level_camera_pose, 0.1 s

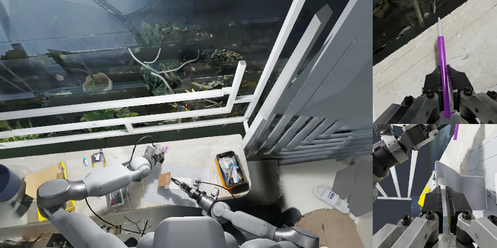R -63 1250 310, -81 21 55, 25 97 0, 9. L -124 1300 474, 25 82 51, 89 1 -46, 7. Camera 1366, 1 89 45, 100 -1 0
R484812328419521555525597500009 L469825368525582551589501454007

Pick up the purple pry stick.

R492818328419521555524597499000 L469825369526582551589501454000
